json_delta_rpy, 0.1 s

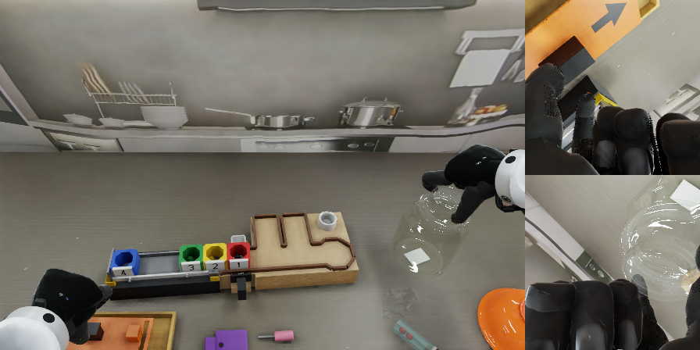R 557 -354 179, 0 0 -100, -98 -20 0, 56, tips -33 -117 180, -34 -193 180, -13 -137 112, 2 -131 102, 13 -132 90. L 364 269 88, 6 -1 -100, 100 6 6, 32, tips -2 130 184, -4 177 182, 2 139 117, 13 138 107, 27 128 86. Camera 73 -8 682, 73 0 -68, 1 -100 1

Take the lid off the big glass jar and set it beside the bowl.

{"right": {"position": {"x": 0.1, "y": -13.5, "z": 2.9}, "rotation": {"roll": -0.1, "pitch": -0.2, "yaw": -0.1}, "grip": 0.12}, "left": {"grip": 0.36}}
